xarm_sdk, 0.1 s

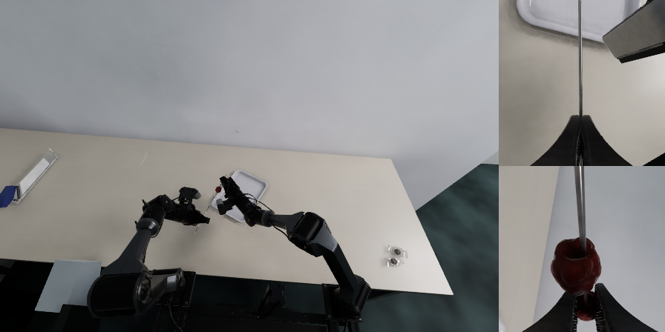R 401 179 143, 75 66 -7, 4 6 100, 12. L 216 237 141, 25 -39 -89, -28 -91 32, 1. Camera -116 30 919, 62 4 -79, 7 -100 1
right.set_servo_cartesian([401.1, 178.5, 143.0, 93.9, 1.1, 131.4])
right.set_gripper_position(105)
left.set_servo_cartesian([216.1, 236.8, 141.4, 160.4, -19.6, -10.1])
left.set_gripper_position(9)

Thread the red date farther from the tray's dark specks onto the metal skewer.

right.set_servo_cartesian([378.6, 185.6, 141.9, 93.9, 0.9, 131.3])
right.set_gripper_position(59)
left.set_servo_cartesian([216.1, 236.6, 141.4, 160.4, -19.6, -10.2])
left.set_gripper_position(0)
